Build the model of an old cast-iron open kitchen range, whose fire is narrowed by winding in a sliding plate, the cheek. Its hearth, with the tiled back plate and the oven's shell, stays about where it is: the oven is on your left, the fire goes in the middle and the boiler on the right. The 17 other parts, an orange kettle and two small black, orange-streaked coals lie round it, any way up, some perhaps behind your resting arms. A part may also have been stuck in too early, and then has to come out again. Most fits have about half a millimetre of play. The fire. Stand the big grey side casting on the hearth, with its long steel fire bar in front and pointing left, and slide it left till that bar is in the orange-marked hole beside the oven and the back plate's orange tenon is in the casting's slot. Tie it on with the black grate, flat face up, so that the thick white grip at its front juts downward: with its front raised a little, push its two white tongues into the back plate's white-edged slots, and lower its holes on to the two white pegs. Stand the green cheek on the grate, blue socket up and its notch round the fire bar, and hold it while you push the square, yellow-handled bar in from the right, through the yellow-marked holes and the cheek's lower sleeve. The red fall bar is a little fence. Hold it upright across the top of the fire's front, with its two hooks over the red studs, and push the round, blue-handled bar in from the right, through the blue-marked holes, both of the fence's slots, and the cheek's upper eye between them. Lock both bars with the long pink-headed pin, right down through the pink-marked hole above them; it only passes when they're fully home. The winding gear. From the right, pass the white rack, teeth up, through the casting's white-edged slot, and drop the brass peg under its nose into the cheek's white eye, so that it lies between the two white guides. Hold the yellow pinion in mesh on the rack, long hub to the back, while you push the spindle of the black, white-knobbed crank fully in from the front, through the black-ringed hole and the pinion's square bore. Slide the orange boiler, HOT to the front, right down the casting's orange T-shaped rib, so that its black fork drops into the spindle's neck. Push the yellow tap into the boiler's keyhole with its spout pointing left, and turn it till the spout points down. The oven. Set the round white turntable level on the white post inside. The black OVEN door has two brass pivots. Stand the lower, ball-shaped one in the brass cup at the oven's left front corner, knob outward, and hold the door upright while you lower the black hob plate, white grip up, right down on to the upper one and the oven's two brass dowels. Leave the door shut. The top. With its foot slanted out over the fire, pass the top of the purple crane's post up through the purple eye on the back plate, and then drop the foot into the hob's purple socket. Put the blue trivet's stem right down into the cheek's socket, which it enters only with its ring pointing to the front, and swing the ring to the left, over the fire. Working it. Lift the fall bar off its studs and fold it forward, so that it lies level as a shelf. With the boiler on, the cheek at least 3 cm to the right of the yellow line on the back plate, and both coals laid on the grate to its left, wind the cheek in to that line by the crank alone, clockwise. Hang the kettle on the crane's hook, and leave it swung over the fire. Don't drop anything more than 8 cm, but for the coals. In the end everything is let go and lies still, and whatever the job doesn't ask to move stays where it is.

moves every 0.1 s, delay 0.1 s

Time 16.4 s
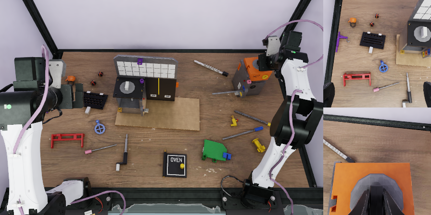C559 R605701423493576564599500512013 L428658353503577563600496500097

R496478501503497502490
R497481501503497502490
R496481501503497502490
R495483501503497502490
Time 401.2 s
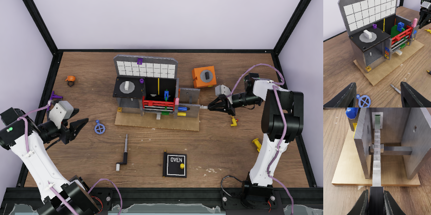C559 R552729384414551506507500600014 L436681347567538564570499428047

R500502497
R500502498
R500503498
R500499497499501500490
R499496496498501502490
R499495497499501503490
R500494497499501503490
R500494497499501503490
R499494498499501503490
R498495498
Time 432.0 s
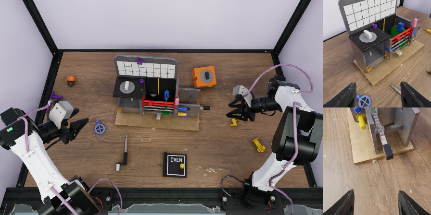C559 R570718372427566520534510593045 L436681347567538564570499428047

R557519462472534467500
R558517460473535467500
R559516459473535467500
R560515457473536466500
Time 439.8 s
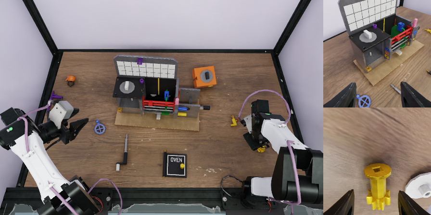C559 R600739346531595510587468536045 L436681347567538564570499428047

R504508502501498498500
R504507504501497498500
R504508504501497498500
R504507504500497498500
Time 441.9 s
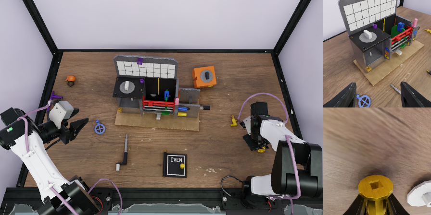C559 R602740347532594511586466537019 L436681347567538564570499428047

R465440516499504510490
R445459519494509516490
R432473521492512520490
R428479523491517522490
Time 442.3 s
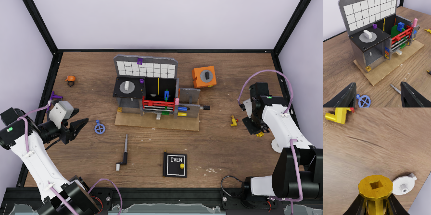C559 R593723357526595514589470534019 L436681347567538564570499428047

R427477525493519522490
R426474528494520523490
R424472529495520523490
R423472528494520524490
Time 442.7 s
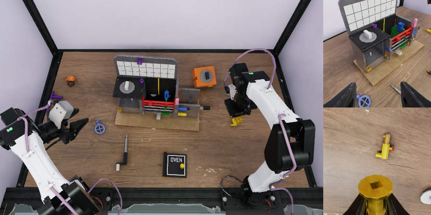C559 R573717369509599507597489521019 L436681347567538564570499428047

R423472527493520524490
R423472527493519524490
R424472527493518523490
R434488524494513519490
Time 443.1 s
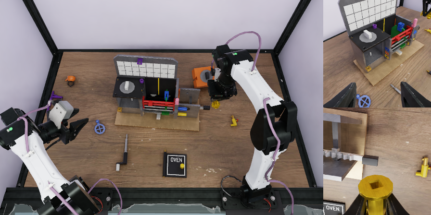C559 R552710383490599506599509504019 L436681347567538564570499428047

R445503521496509514490
R461513512496505509490
R470512511498503506490
R479505509500501505490
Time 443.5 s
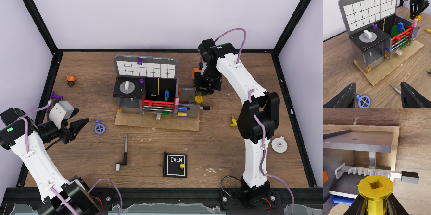C559 R539714389481598501598519493019 L436681347567538564570499428047

R486500508502500504490
R489496504502499504490
R489494503502499504490
R490494502502499503490
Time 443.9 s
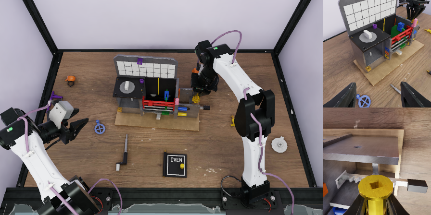C559 R537717391481598501598519491019 L436681347567538564570499428047

R490494501501499503490
R490494501501498503490
R490494501501498503490
R490494501501498503490
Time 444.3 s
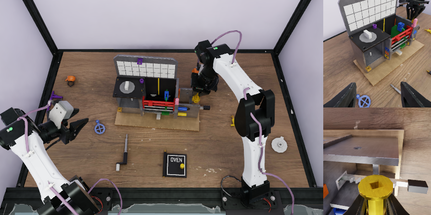C559 R537717391481598501598519490019 L436681347567538564570499428047

R490493501502498503490
R490492501502498503490
R490492501502498503490
R490492501502498503490
R490492501502498503490
R490492501502498503490
R491492501502498503490
R492494500501499503490
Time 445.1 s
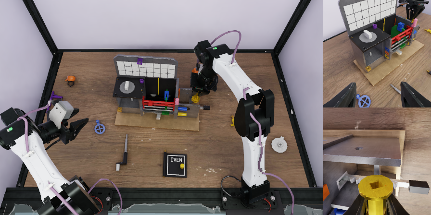C559 R536716391481598501598519491019 L436681347567538564570499428047

R495496500
R497497500
R498497500
R498498499
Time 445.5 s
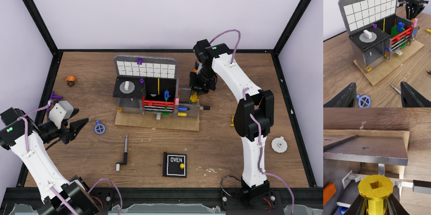C559 R535716391479598502598521492019 L436681347567538564570499428047

R498499499
R498498499
R499499499
R499498499
R498498499
R498498499
R499499499
R499499499
R499498499
R499499499
R499499499
R498498499
R499498499
R499498499
R498499499
R498499499
R499498499
R499498499
R499498499
R498499499
R499499499
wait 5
R496501500501500506490
R494503502501500510490
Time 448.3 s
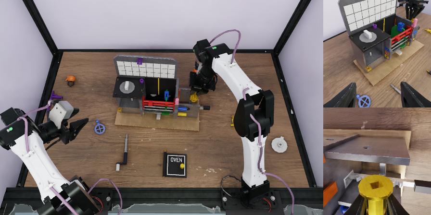C559 R534715391478598501597522492019 L436681347567538564570499428047

R492505502502500515490
R491502502503500517490
R492498505505500518490
R492494506505500518490
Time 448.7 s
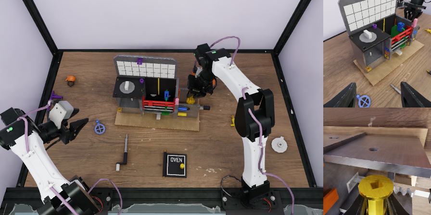C559 R531720390468595499594532491019 L436681347567538564570499428047

R492496505506499513490
R493499504505499509490
R496501502505499506490
R497500502504499504490
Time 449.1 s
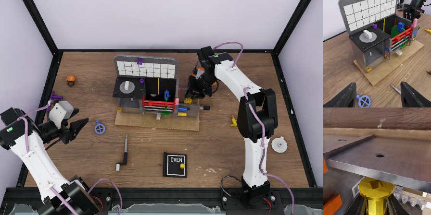C559 R529723391458591501590542491019 L436681347567538564570499428047

R498499501504499503490
R498498501504500502490
R498501499503500502490
R499502498502500502490
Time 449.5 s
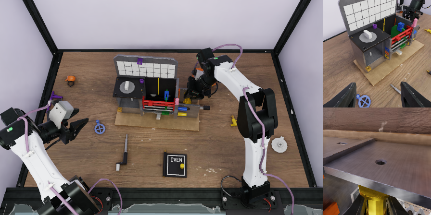C559 R529725392457590502590543491019 L436681347567538564570499428047

R499499499503500502490
R499496499503500502490
R499494499
R499493498
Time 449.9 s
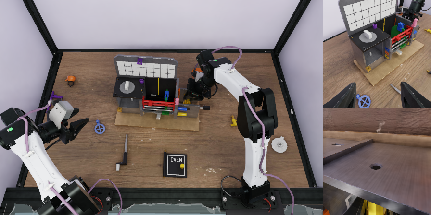C559 R529727392457590503590543491019 L436681347567538564570499428047

R499492498
R500492498
R500492497
R500492497
R500492497
R500493497
R500492497
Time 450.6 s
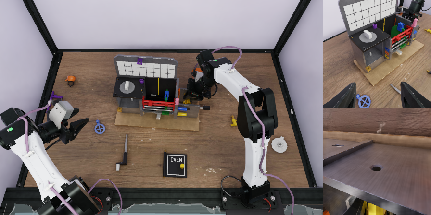C559 R528727392457590503590543492019 L436681347567538564570499428047

R499493498
R499494499
R499495499
R499495499
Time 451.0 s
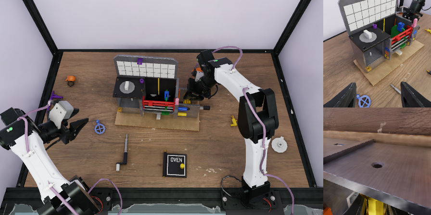C559 R528726392456590504590544492019 L436681347567538564570499428047

R499495498
R499495499
R500495499
R500495499
R499495498
R499495498
R499495498
R500495498
R500495499
R499495499
R499496499
R500496499
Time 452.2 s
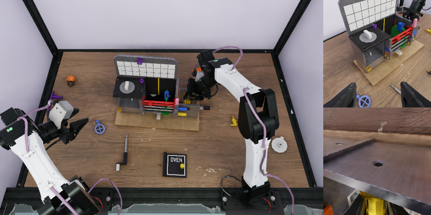C559 R528726392456590504589544492019 L436681347567538564570499428047

R500496500
R500496499
R500496499
R500496499
R500496499
R500496499
R500497500
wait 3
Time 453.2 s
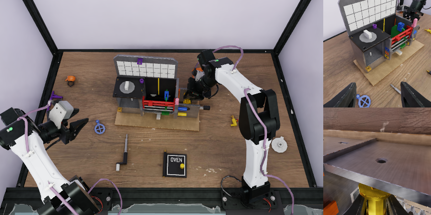C559 R528725392455589505589545492019 L436681347567538564570499428047

hold
R499504500500501500490
R498507499500503501490
R498507499500503501490
R498503500
R497499503
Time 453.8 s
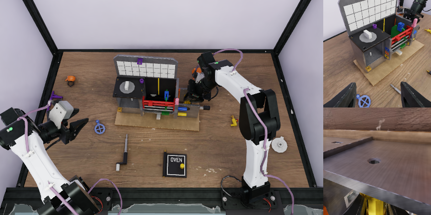C559 R529727391455589504589545490019 L436681347567538564570499428047

R499498502
R501499501
R501500500
hold
